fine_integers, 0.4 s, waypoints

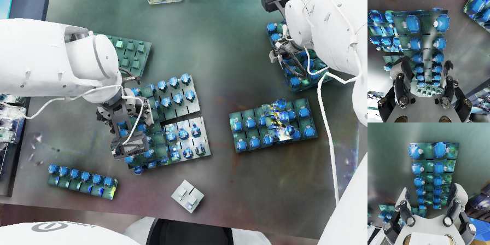R 536 -295 36, 22 8 -97, 35 -94 0, 102. L 350 67 72, -18 -5 -98, -29 96 0, 76. Camera 146 -200 843, 25 18 -95, 5 -98 -17
53593,-29470,3563,-30314,-5518,-3563,10150,35043,6679,7180,4301,-29269,363,7556

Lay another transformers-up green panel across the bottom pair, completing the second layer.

53631,-29361,3216,-30188,-5676,-3659,4804,34991,6749,7500,4490,-29230,380,8958
